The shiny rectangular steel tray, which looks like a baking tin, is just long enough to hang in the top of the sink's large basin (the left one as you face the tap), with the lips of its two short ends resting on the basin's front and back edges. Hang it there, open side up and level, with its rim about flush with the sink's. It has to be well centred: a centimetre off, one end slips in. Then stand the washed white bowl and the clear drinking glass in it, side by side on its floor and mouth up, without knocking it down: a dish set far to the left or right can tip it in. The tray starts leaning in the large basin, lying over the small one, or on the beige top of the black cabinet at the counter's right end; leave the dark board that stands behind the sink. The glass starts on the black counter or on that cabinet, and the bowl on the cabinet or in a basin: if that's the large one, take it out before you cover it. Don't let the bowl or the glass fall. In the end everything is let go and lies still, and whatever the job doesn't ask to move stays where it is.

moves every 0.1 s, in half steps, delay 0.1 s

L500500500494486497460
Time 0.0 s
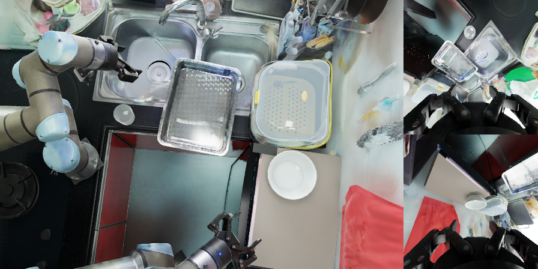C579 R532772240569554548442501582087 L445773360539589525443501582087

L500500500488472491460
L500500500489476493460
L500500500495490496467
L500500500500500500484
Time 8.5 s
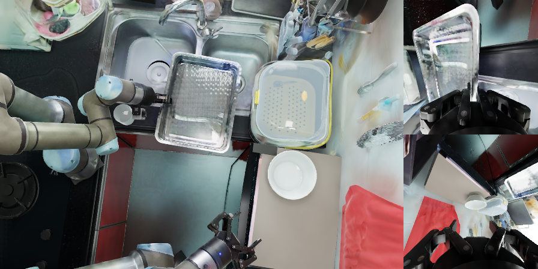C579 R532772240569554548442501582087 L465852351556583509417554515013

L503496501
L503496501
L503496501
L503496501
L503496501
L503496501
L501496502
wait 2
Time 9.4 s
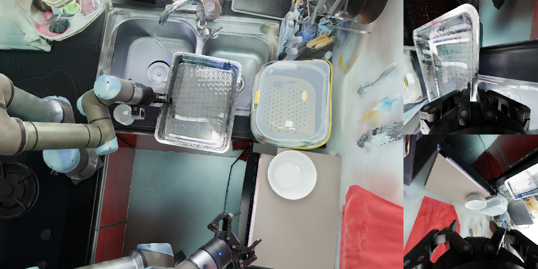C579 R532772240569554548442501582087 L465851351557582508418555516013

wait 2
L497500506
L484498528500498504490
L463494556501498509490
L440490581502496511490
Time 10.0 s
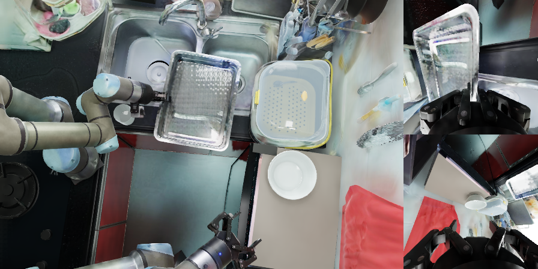C579 R532772240569554548442501582087 L464851354555583509417554515013

L417484596502496511490
L399478604499496510490
L382468604496496509490
L372462594496496505490
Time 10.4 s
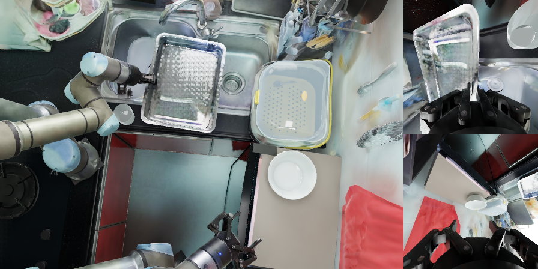C579 R532772240569554548442501582087 L448848371549586510413548513013

L368458580497494502490
L373456564496494500490
L389458548497496499490
L412466532497496499490
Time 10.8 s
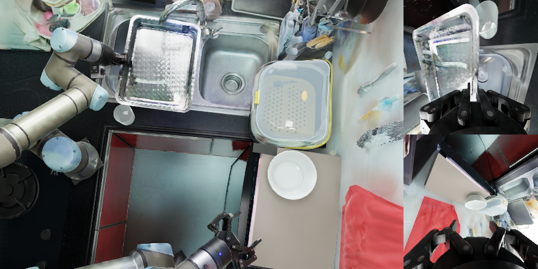C579 R532772240569554548442501582087 L425840385548587509412547509013

L445478517
L476490507
L494498501
hold
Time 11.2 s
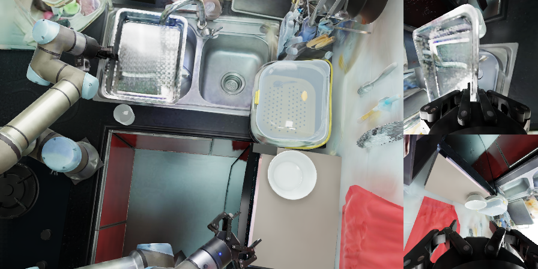C579 R532772240569554548442501582087 L415837388548587509412547507013

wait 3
L501508506
L507530524502500499490
L510562545503502498490
L512592560505502497490
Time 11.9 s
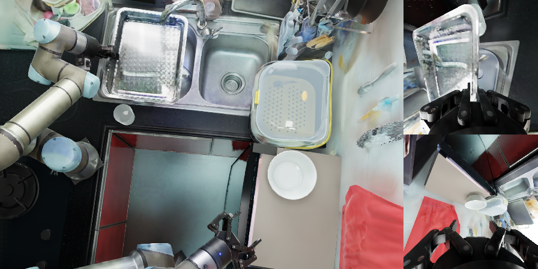C579 R532772240569554548442501582087 L416840391548587510412548508013

L507612561506502499490
L503620554506502499490
L499616542506502499490
L494598529
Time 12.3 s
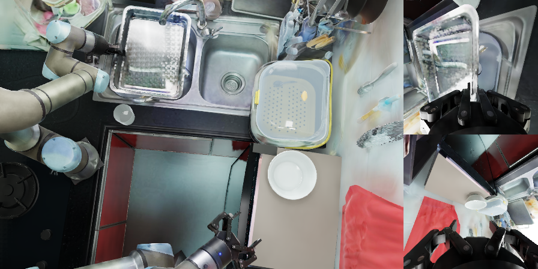C579 R532772240569554548442501582087 L418859402550586513413548511013

L495564515
L496530505
L500508500
hold
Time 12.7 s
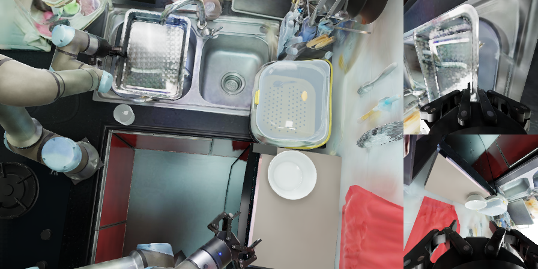C579 R532772240569554548442501582087 L417870405550586513413549512013

hold
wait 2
L500508500502500499490
L500514500
L500518500
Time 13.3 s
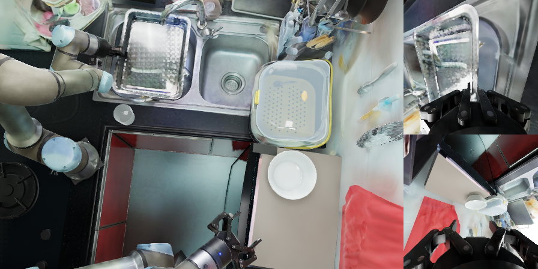C579 R532772240569554548442501582087 L417870405550585514414549512013

L500514500
L500514500
L500512500
L500512500502498499490
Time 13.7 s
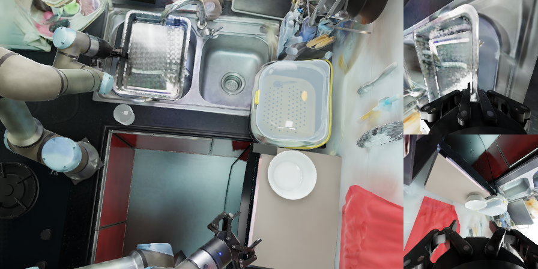C579 R532772240569554548442501582087 L417873405550585514414549512013

L500510500
L500510500
L500508500
L500508500
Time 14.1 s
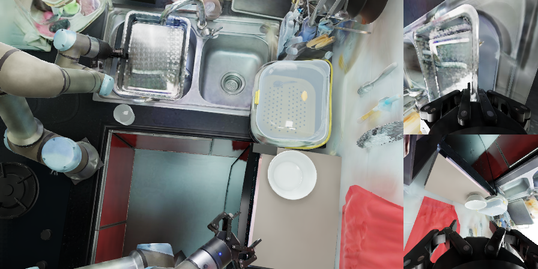C579 R532772240569554548442501582087 L417875405551585515414549512013

L500506500
L500506500
L500506500
L500508500
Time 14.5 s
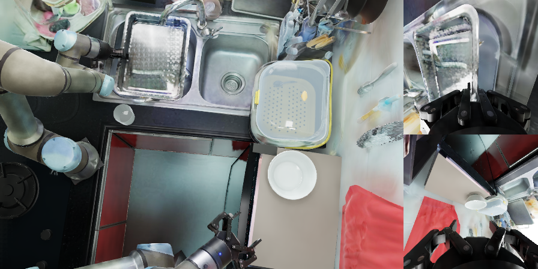C579 R532772240569554548442501582087 L417876405551585515414549512013

L500506500
L499506498
L499506498501500497490
L500506500
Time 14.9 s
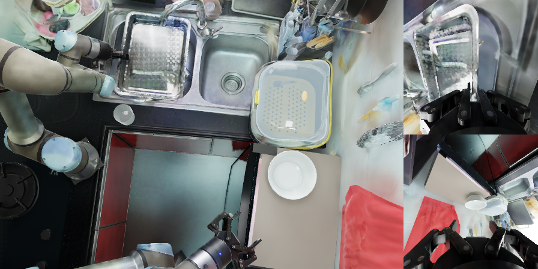C579 R532772240569554548442501582087 L417877405551585515414549512013

L500506500
L498506501
L498506501
hold
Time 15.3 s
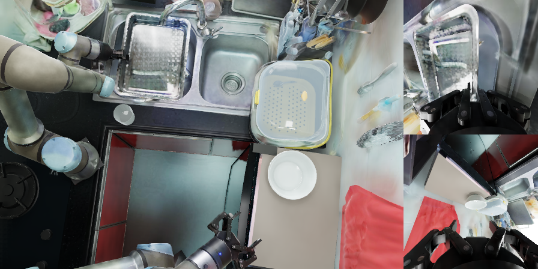C579 R532772240569554548442501582087 L417878405552584516414550512013

hold
hold
hold
L500498500500500500514
L500496500500500500508
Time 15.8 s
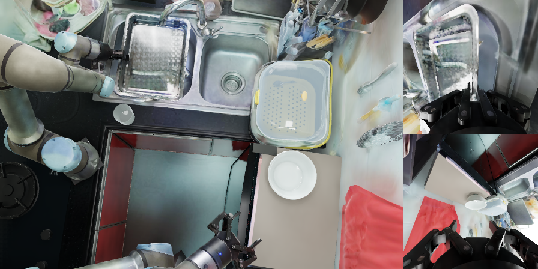C579 R532772240569554548442501582087 L417878405552584516414550512013

L500492500500500500508
L499490498
L492482498
L485476495
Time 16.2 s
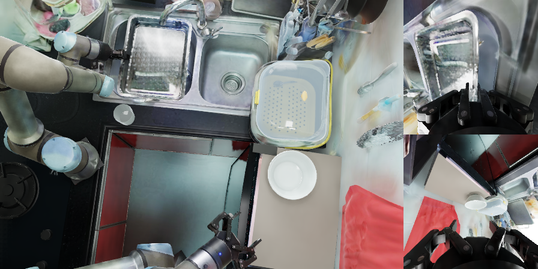C579 R532772240569554548442501582087 L417877405552584516414550512021

L481470495
L485478495
L485478495
L485476495
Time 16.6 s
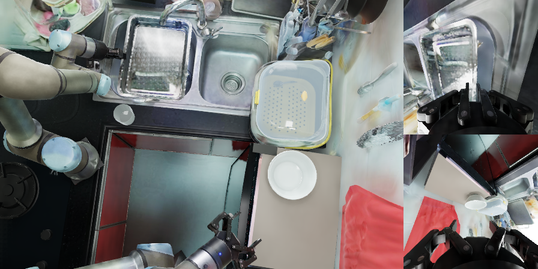C579 R532772240569554548442501582087 L414873404552584516414550512021

L483470494
L485476495
L492488498
L497498499
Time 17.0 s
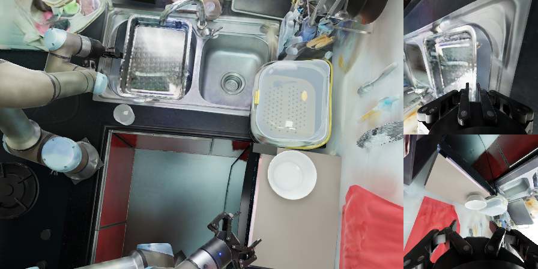C579 R532772240569554548442501582087 L411868403552584516414550512021

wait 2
L510494501
L540478509498502501500
L587452515496504505500
L636420516496506505500
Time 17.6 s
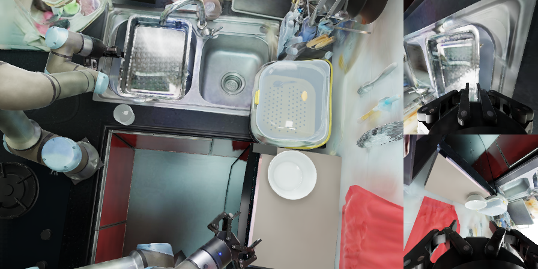C579 R532772240569554548442501582087 L415866404551585515414550512021

L677390502493506504500
L705362479495506503500
L722336444493506504500
L722316405495506503500
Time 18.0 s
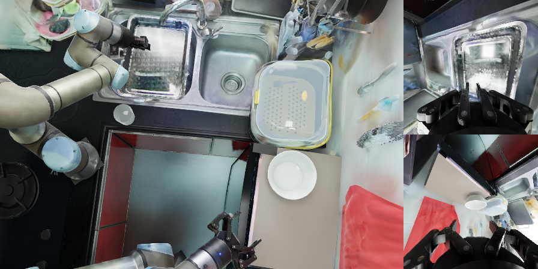C579 R532772240569554548442501582087 L453842402549587509413548514021

L708302372494506501500
L625372408
L601372396497504499500
L590364375497504499500
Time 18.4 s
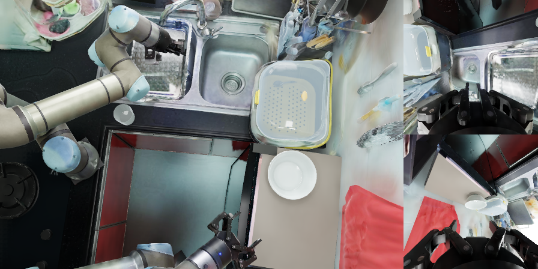C579 R532772240569554548442501582087 L480816385549587505413548515021

L604316332496504498500
L568346353498502497500
L537382384498502497500
L518428427
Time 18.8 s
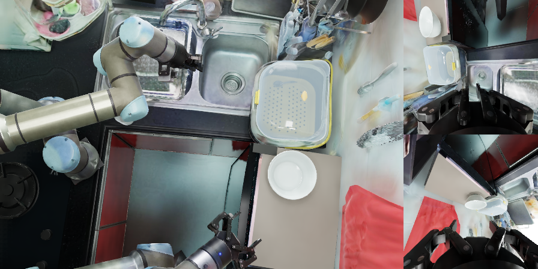C579 R532772240569554548442501582087 L496786356550586502415550516021

L504468467
L502490492
hold
hold
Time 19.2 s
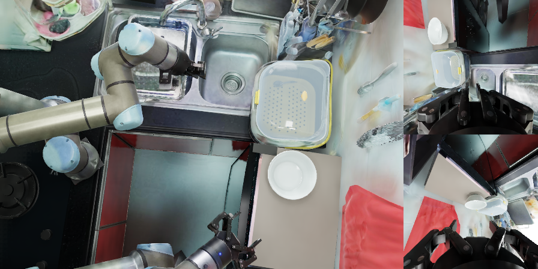C579 R532772240569554548442501582087 L496782352551586501415550516021

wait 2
L515500489498504501500
L557504463492510507500
L615512420487520514500
L663526374482526522500
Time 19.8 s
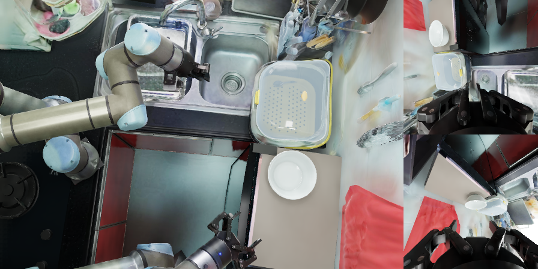C579 R532772240569554548442501582087 L502782348549587497414548518021

L687542335483532526500
L689560304483534531500
L672574290484534532500
L641578297485530530500
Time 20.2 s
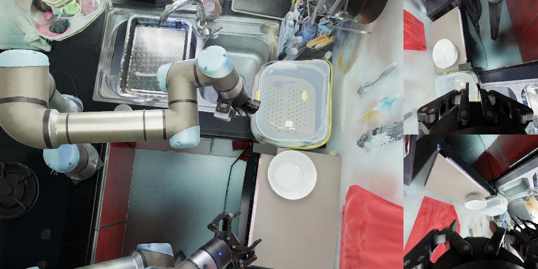C579 R532772240569554548442501582087 L535790318531593480412536531021

L602572328489522525500
L561550385495514515500
L525526447498506508500
L506508487
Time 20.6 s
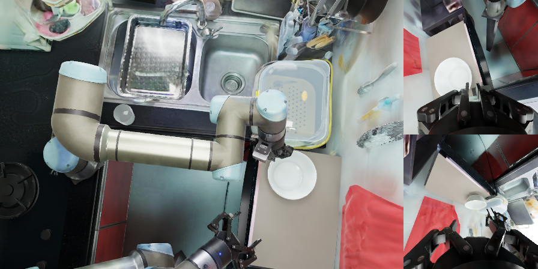C579 R532772240569554548442501582087 L553801290515595471412526540021

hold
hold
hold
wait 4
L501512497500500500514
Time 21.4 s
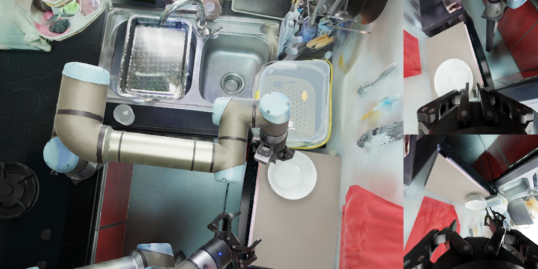C579 R532772240569554548442501582087 L553802289514595470412525541021

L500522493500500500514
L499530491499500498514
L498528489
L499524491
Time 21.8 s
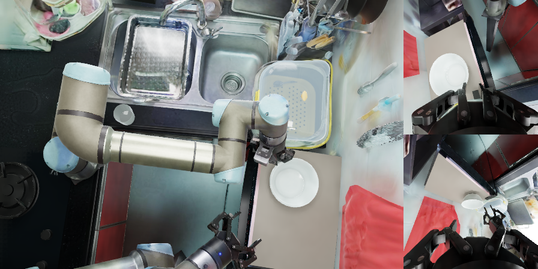C579 R532772240569554548442501582087 L553806288514594470412526540035

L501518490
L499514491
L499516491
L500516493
